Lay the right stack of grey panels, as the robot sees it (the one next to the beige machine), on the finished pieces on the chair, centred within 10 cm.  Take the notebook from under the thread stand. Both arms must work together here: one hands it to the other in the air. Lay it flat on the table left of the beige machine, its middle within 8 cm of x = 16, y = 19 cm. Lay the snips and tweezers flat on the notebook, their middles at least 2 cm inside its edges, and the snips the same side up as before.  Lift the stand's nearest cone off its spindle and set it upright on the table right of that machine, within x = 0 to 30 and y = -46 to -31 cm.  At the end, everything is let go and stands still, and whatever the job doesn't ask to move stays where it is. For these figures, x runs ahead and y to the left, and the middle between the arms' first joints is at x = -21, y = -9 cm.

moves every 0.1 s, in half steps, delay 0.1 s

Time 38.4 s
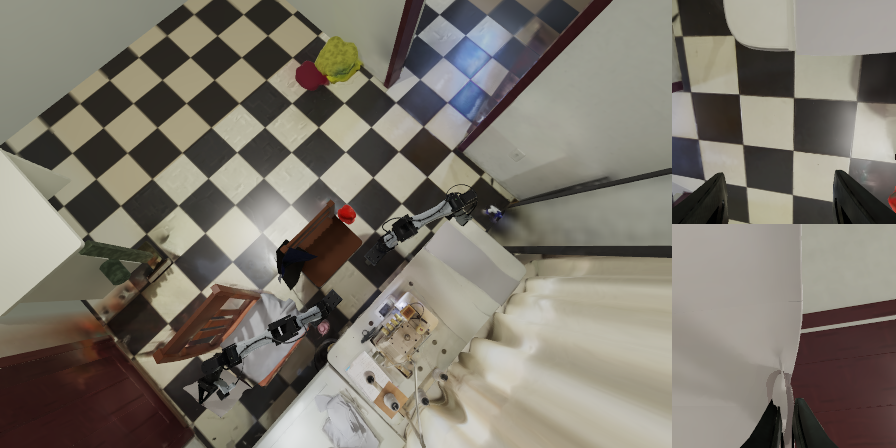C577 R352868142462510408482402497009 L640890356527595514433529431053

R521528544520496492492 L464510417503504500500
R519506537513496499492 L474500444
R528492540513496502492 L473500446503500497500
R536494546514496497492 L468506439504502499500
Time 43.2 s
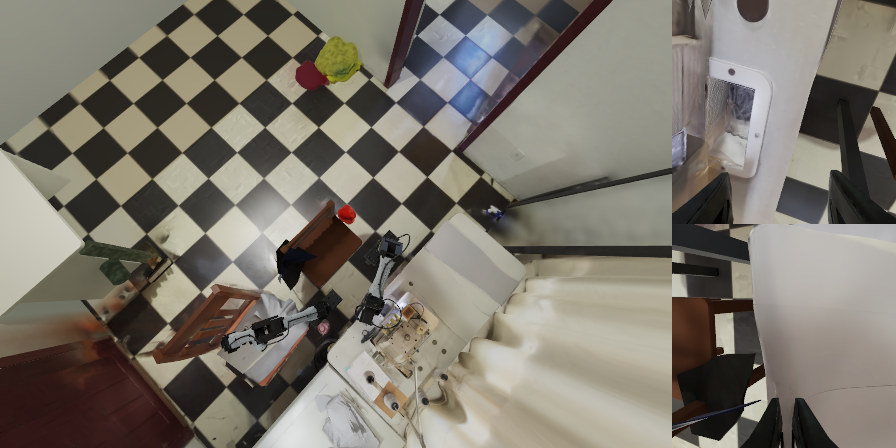C577 R400949211548586518440547436009 L541918237518598487417522552048

R530544549517496486492 L454508453499518501500
R532550553517494492492 L448508447499520501500
R541560563521492490492 L436514434497524503500
R533542551517496489492 L454512455499518501500
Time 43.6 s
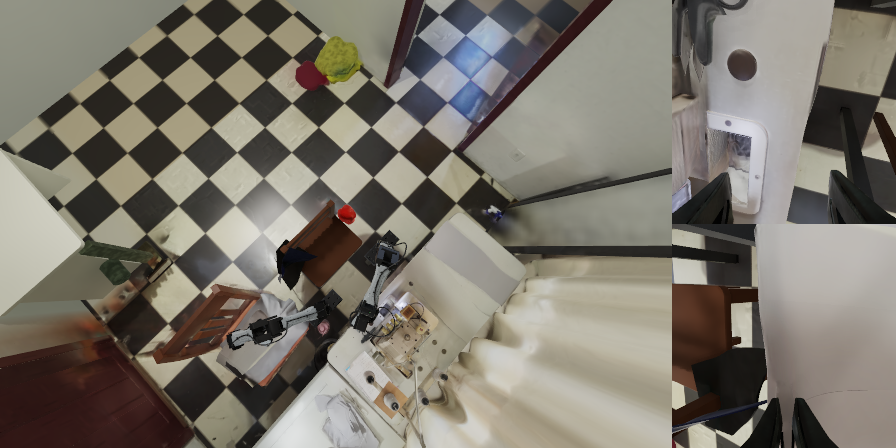C577 R405957217550582528444555438008 L534921229516598486422521559048

R533540551517496489492 L455510454499518501500
R533548554516496493492 L454508444499520501500
R541558563520494492492 L446516433499524501500
R548562567521498493492 L464524432500520500500
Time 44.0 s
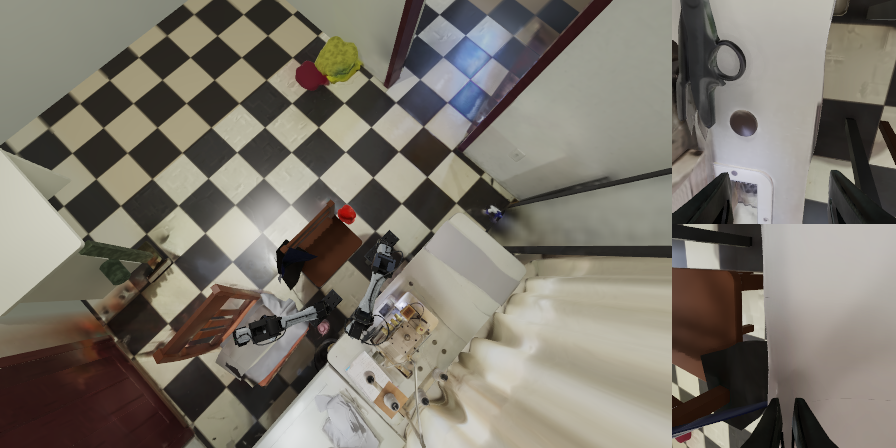C577 R409965224550579537447561441008 L528923219513598484426520565048

R547560566518500499492 L483524430501516499500
R543552561516502502492 L495520432501512499500
R532530544511504497492 L501510455501508499500
R528522537511504497492 L512510463
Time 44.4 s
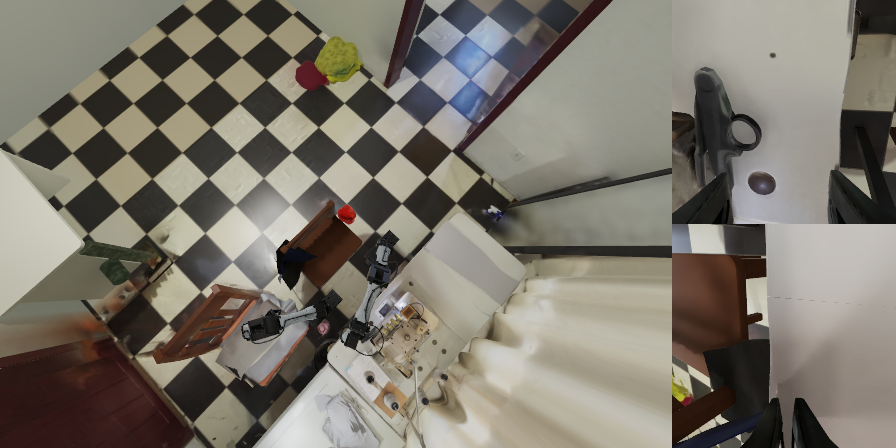C577 R415975232547577544447564444008 L524928208511598483431520570048

R522524531508504500492 L515506463
R528526532508506500492 L516508462
R526522530509506497492 L516512468
R525518526507506496492 L513510476
